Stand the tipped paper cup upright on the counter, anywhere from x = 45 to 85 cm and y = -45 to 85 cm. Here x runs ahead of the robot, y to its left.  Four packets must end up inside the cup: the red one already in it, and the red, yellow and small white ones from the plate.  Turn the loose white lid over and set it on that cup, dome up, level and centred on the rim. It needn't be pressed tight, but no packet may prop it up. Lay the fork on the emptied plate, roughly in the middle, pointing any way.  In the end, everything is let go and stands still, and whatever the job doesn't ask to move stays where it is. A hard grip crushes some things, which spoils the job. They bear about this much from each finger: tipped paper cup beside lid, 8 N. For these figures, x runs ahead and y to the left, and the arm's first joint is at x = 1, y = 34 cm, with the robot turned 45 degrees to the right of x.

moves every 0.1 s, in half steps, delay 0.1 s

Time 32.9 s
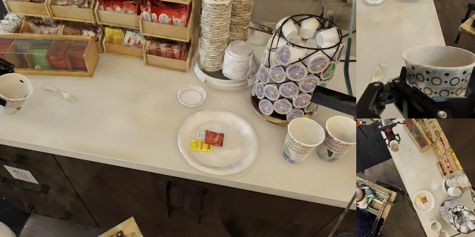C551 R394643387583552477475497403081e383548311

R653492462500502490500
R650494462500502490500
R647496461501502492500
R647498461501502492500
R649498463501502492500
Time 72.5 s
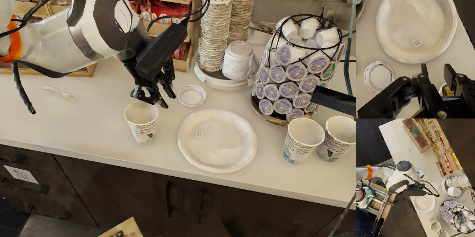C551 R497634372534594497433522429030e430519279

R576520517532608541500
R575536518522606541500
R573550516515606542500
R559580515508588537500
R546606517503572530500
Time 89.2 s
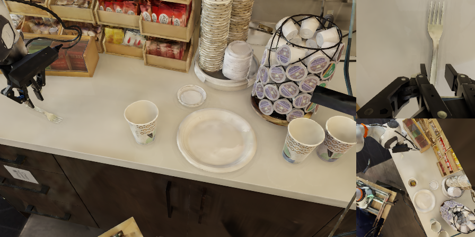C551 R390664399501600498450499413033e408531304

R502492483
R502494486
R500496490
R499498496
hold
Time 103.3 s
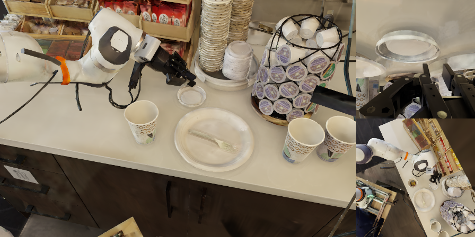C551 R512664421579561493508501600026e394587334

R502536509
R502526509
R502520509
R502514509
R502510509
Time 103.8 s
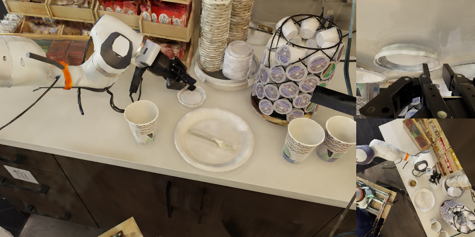C551 R512667421579561492508501600026e395590335

R502508509
R502506506
R501504504
hold
hold
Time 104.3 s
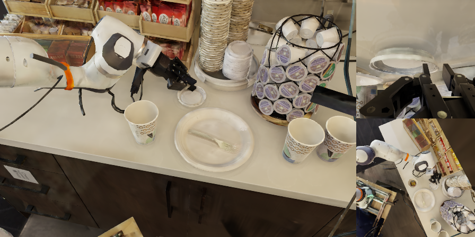C551 R513668423579562494507500600026e396590335

R499500498500500500474
R499500498500500500474
R499500498500500500477
R499498498500500500487
R499498498500500500494
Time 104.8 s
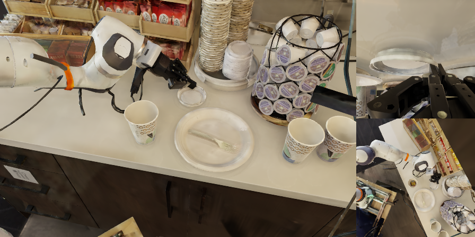C551 R512668423579562494507500600005e396590335

R499500498500500500495
R500500497500500500495
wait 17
R495484496496498501496
R492470496493496501496
R469458483472484499496
R449448474452472500496
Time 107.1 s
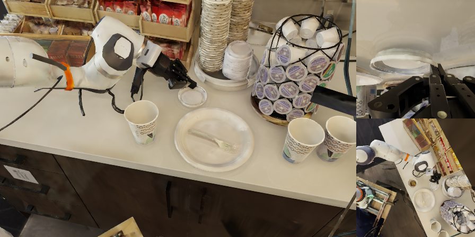C551 R512667422579561494505503600004e394589334

R420450459424458500496
R399458445406450502496
R388468435394446504496
R385478430388446506496
R386484429385446511496
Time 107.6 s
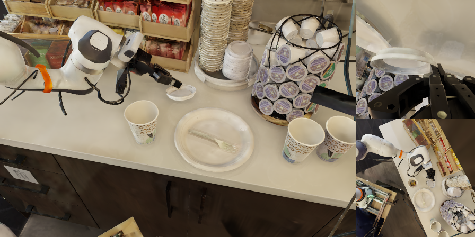C551 R496662415584553488477554581004e384582329

R390486431383448512496
R393484434383450515496
R394480435382454518496
R395478437382456521496
R395476437382458521496
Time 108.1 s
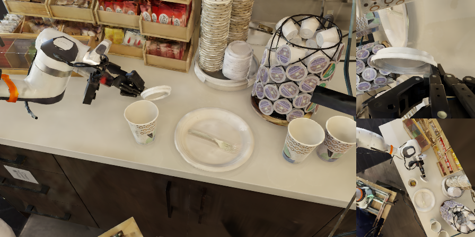C551 R475663403587545478456589512004e376574322

R398476437382460524496
R398476437382462524496
R401476438381464526496
R401474440382468528496
R404474445384470530496
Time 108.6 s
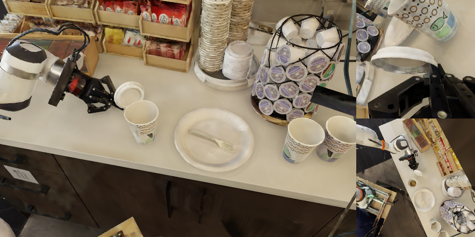C551 R454663391588537470452561437004e374567317

R408474450386472530496
R422478462401478526496
R437484471416484522496
R469496486445492515496
R493506498471500508496
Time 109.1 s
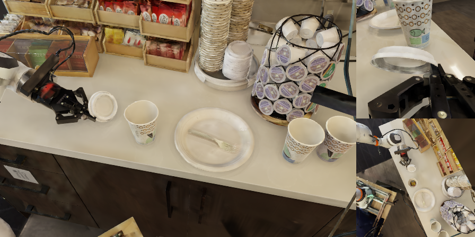C551 R437663381588530464461506408004e373565316

R509508505487504503496
R516508511493506501496
R514504512496504498496
R513502513
R511502511
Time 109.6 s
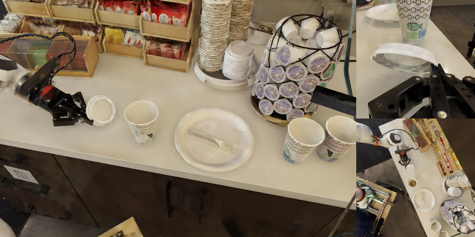C551 R437665381588531463461500408003e374565317

R511502511
R511502511
R511500511
R511500511
R507500509
R503500508
hold
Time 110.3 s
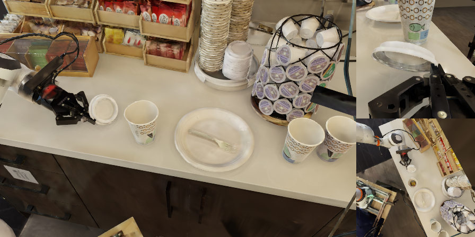C551 R438665382587529461459500409003e375567318

R496498501
R496498498
R498498497
R498498497
R498498497
R499498496
R499498496
R499498496
R499498496
R499498496500500500517
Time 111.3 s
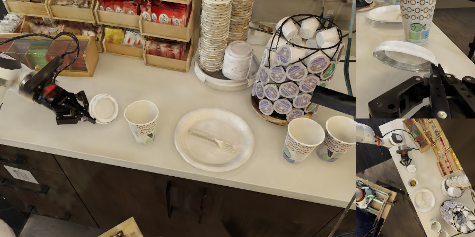C551 R438665383588529461459500409003e375568319

R500498497500500500517
R500498497500500500516
R502498496500502500506
R502498496
R502498496
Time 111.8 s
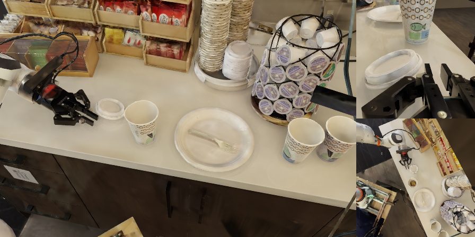C551 R438665383588529461460500408020e375568319

R502498496
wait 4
R488502504502500503500
R476506511502500506500
R462510517505500509500
R449516522506500511500
R435518530507500515500
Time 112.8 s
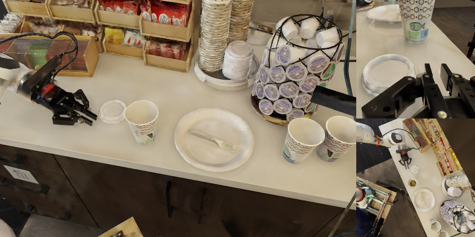C551 R435666383587531461460500409020e375568318

R424518536507500515500
R424516536507502515500
R427514534505502514500
R451514525503502510500
R471514518501502507500
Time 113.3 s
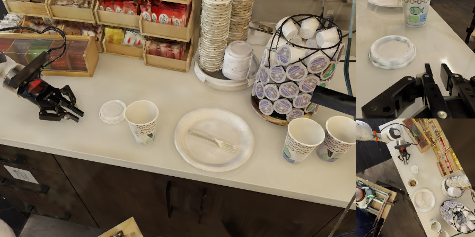C551 R424667388585539464460501408020e375568318

R486514511
R492514509
R493514508
R493514508
R493512508
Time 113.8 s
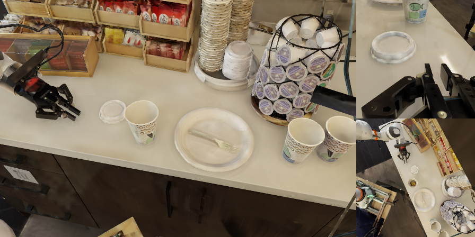C551 R422667389584541463460500409020e375568319

R496510508
R499508506
R500506503
hold
hold
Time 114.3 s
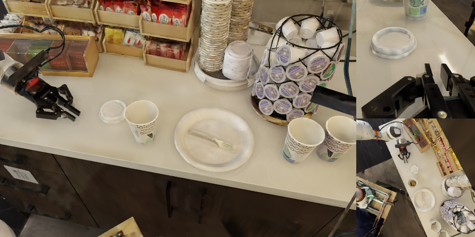C551 R422669389583541462459499409020e375570320

hold
hold
hold
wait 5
R504496499501498507540
R508494501498496514540
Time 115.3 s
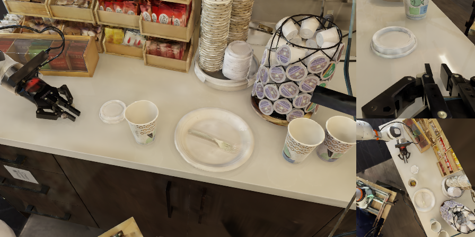C551 R422669390583540462459499409022e376569320

R518492501497490532540
R527492502496486551540
R538488496497480571540
R543484490495474585537
R542482482498466592528
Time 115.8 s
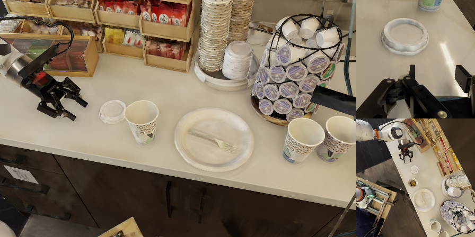C551 R427668394574560468470486405069e384558318

R536480475501462596519
R528482471504456593509
R521482471508452592500
R518484474513448589500
R517484477518446585500
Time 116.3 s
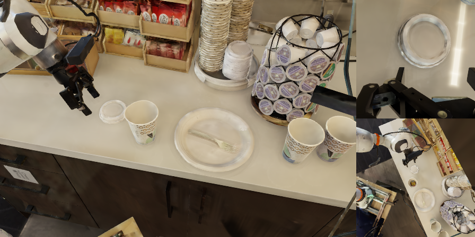C551 R437665396536592483505480402088e405537310

R517488479521452572500
R514490482524456560500
R505502484518468539500
R495516486514478525500
R486516488509486511500
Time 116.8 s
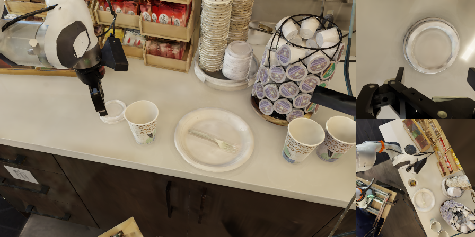C551 R442664395503600497532496405088e419529304

R483514491506492505500
R485508491505494504500
R491506492504496502500
R497504492
R498504491
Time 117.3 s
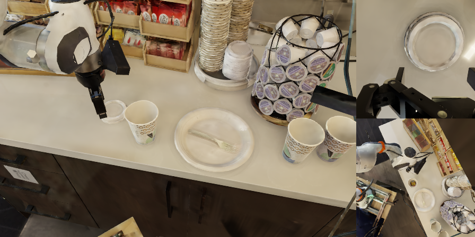C551 R440666394501600498535498406088e420529303

R498502491
R497500492
R498496494
R498494497
R499496498
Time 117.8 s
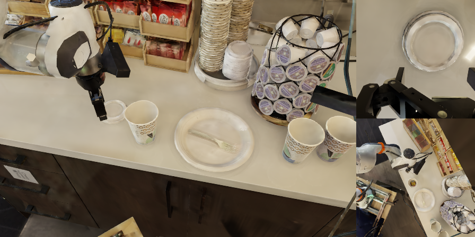C551 R440666393500600500536499407088e420529303

hold
hold
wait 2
R498516501
R496528501
R493542501
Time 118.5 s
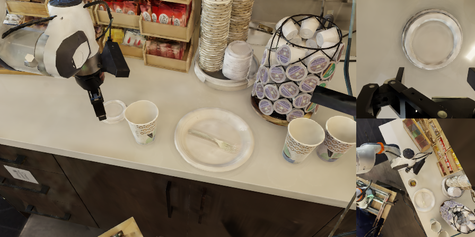C551 R440666393500600500536500407088e420529302

R494552502
R502544506
R510534510
R517522512
R521514517
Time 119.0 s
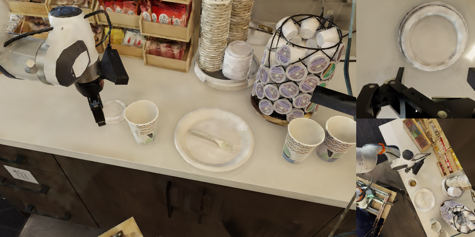C551 R439671392500600500536500407088e420530304

R526510520
R532510525
R536510530
R537512532
R537514532
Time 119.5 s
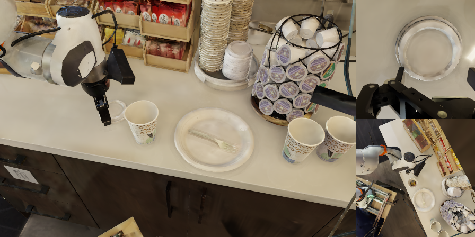C551 R444671393500600501536501407088e422530305

R535516531
R525516526
R514514522
R506514518
R502512516
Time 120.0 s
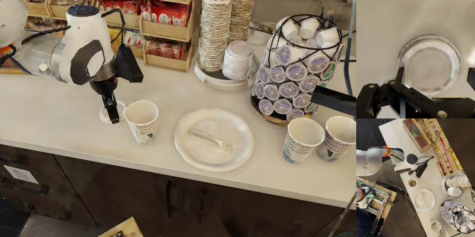C551 R448671395500600502536501407088e423532307

R501512514
R503512513
R503512513
R502510509
R502510503
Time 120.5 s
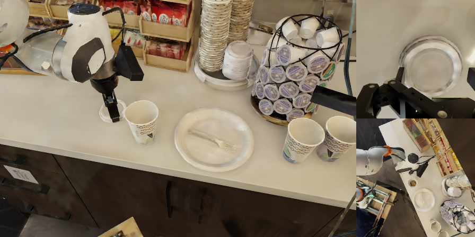C551 R448671397500600500536500407088e423532308

R502510499
R501510494
R502510493
R502510493
R502508493
R502508493
R502508493
R502508493
R502508493
R501504494
R500498497
R500498500
R501496504
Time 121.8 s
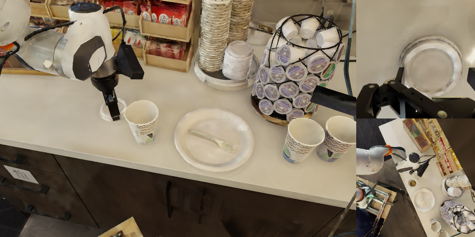C551 R448671397500600500536500407088e423533309

R501498507
R502500509
R502504506
R501508502
R500506500
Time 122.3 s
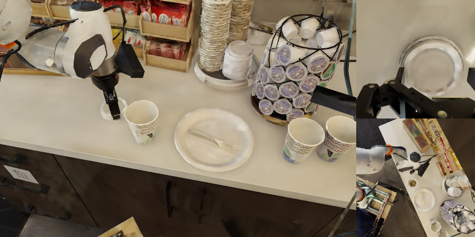C551 R448672399500600499536499407088e423534310

R500504500
R500504497
R500504497
R500504497
R500504497
R500504497
R500504497
R500504497
R500504497
R500504497
R500504497
R500504497
R500494497
R499484498
R499484498
R499484498
R500484503
R501484507
R501484507
R502484506
R502488506
R502492506
R502496506
R502500506
R502502506
R502506506
R502506506
R502506506
R502506506
R502506506
R502504506
R500494510
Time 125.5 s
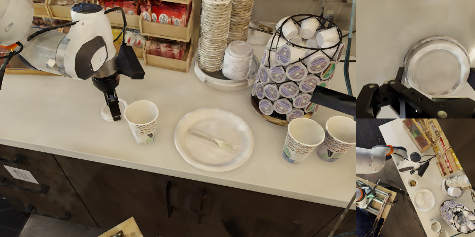C551 R449675398500600498536498407088e423535311

R500484513
R499484508
R498486504
R497490500
R498492497
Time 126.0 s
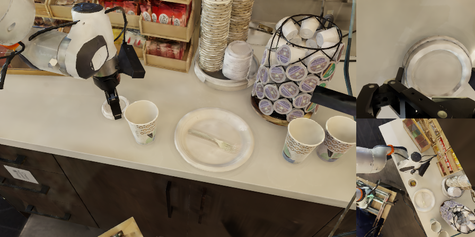C551 R449674400501600499536499407088e423536312

R496492495
R498492494
R498492494
R498494494
R498498491
R497500490
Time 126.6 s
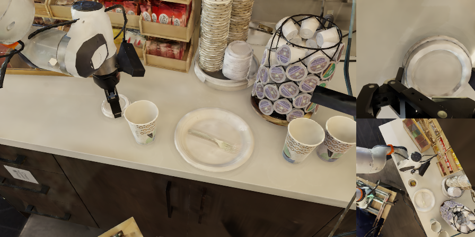C551 R449673401500600500536500407088e423535311

R497502490
R499500493
R499500496
hold
hold
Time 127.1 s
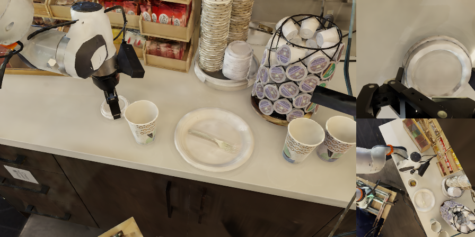C551 R448673400500600500536500407088e423535311

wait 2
R501500502502500496500
R501502502502500493500
R504502502506500485500
R504502502508500478500
R504502499511498471500
R504500499511498469500
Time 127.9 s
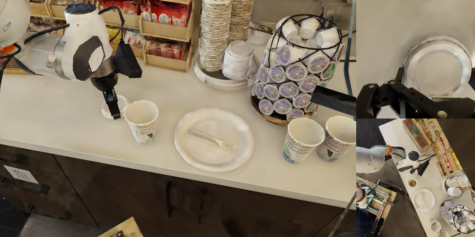C551 R449673400507600503535500406088e420534310

R504498499513498467500
R506496501513500467500
R507494499511500471500
R508494501509500475500
R510496503507500482500
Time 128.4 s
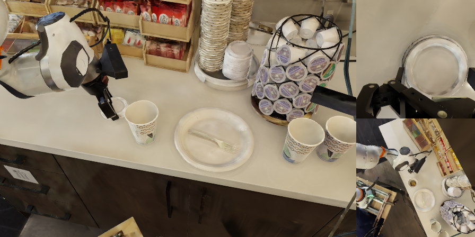C551 R448673399524597509535499406088e414534309

R511496507504498489500
R513496507502498496500
R515492509500498503500
R515492509496498511500
R510490510493498521500
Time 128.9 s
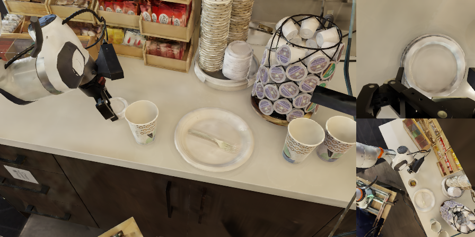C551 R449673399526596509535499406088e413534309

R503492510489498529500
R499492511486496534500
R496494511486496534500
R491496512487496533500
R490498513491496527500
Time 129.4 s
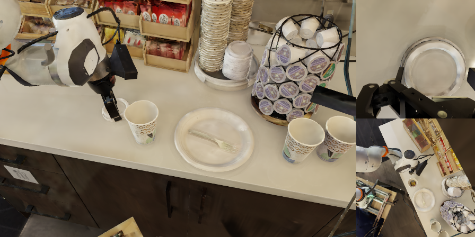C551 R450672398509600503534499406088e420533309

R487500513493496521500
R487502513495496514500
R487504513497496510500
R490504513498496507500
R491504512498496507500
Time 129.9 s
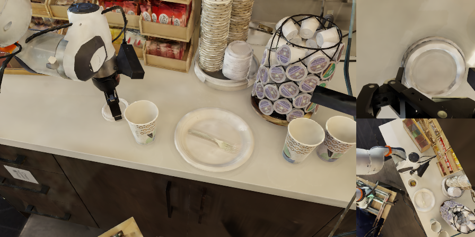C551 R449672398502600501534500406088e423534309

R496506511496496505500
R500506510
R503508508
R504508505
R501506502
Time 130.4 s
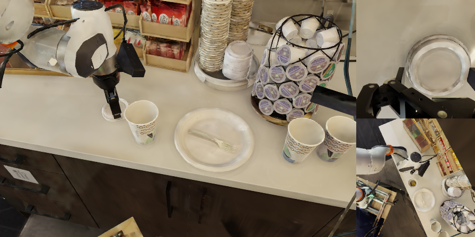C551 R449672400500600499536500407088e423534310

hold
hold
hold
hold
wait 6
R499498498502502499477
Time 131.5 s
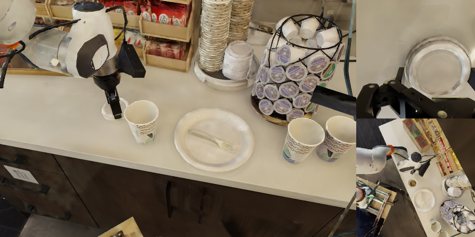C551 R449673400500600499536499407088e423535311

R499498498502502499477
R499498498502502499479
R500498497500502500482
R500498497502502499483
R500498497500502500483
hold
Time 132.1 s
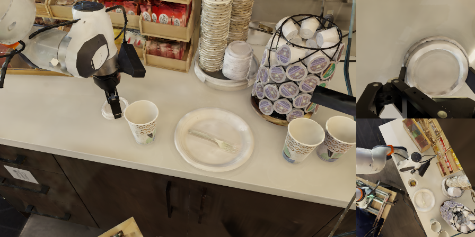C551 R449673400500600499536499407082e423535311

hold
hold
hold
hold
hold
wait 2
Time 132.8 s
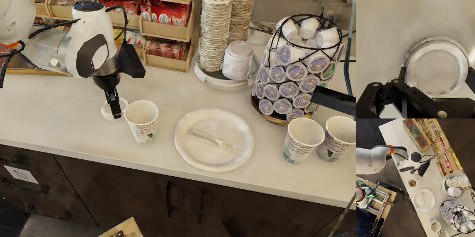C551 R449672400500600499535499406082e423534310

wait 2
R500486500
R500470500
R500432500
R498398497
R501358492
R503330488
R514336469
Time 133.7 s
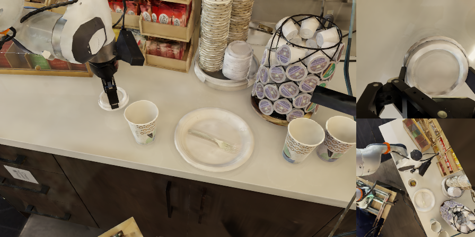C551 R449655400498600500535501406082e424528301

R524354453
R544402423
R556444396
R562480378
R563496373498496497490
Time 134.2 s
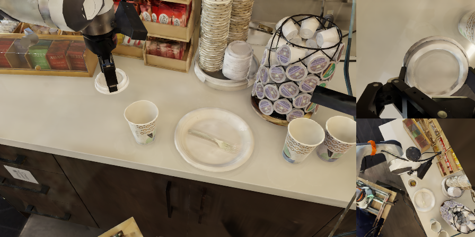C551 R456636388499600500533500406082e426520285

R548506399499494496490
R536510429502494496490
R520508464504492495490
R513504487504492495490
R513500500502492496490
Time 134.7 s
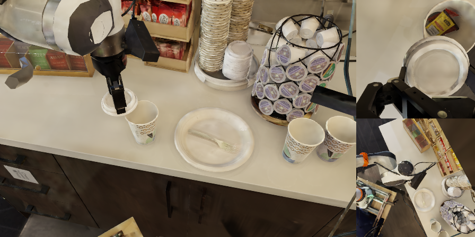C551 R460638374498600499533500406082e427517275

R515498506502494496490
R515496506501494494490
R515496506501494494490
R515496506502494496490
R512498506
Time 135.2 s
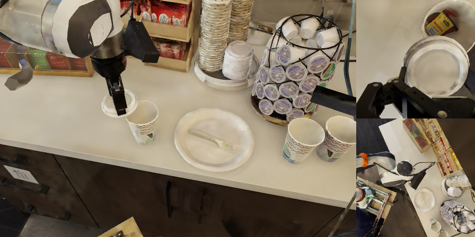C551 R461638374499600499535500406082e427517274

R508498504
R504498502
hold
hold
hold
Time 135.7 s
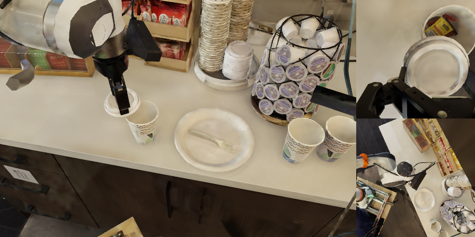C551 R462638374500600500536500407082e428517274

hold
R513502500
R524506499
R542510495
R556514494
R561520493
R558524496
R541526501
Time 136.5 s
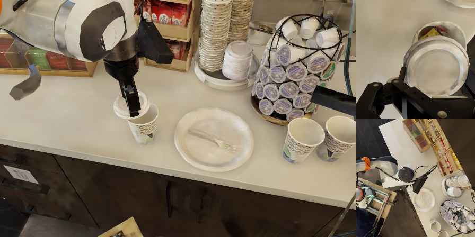C551 R471638372500600501537500407082e429517274

R528526506
R515526509
R509524511
R506524511
R503524510
